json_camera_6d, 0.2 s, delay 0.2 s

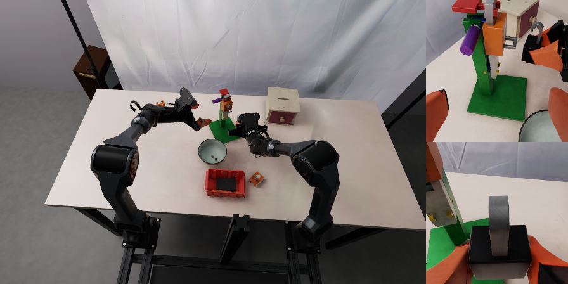R 131 -82 1036, -18 -46 87, 98 -13 13, 44. L -46 -113 940, 73 -10 68, 52 72 -46, 90. Camera 943, 2 -54 -84
{"right": {"position": [0.131, -0.082, 1.036], "rotation": [-0.054, -0.880, -0.471, 0.982, -0.131, 0.133], "gripper": 0.044}, "left": {"position": [-0.046, -0.113, 0.940], "rotation": [0.442, -0.689, -0.575, 0.523, 0.718, -0.459], "gripper": 0.090}}

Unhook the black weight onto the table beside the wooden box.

{"right": {"position": [0.186, -0.060, 1.085], "rotation": [0.033, -0.899, -0.438, 0.999, 0.032, 0.008], "gripper": 0.000}, "left": {"position": [-0.046, -0.113, 0.941], "rotation": [0.443, -0.689, -0.574, 0.523, 0.718, -0.459], "gripper": 0.090}}
